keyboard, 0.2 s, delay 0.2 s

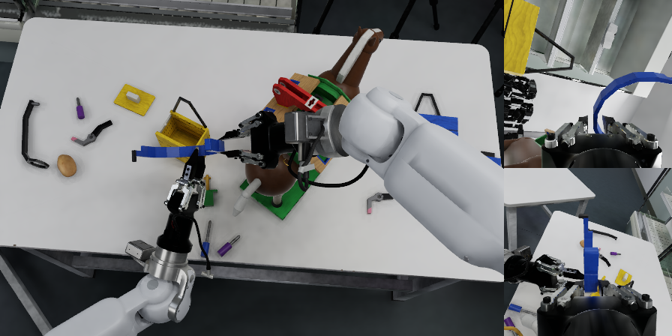R -53 796 339, -75 64 17, -6 -32 95, 20. L -101 874 357, 27 -43 86, -39 -87 -31, 21. Camera 1081, 0 94 35, 100 0 0

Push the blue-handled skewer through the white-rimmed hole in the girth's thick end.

R> x20 L> a2 f4 s9 z5
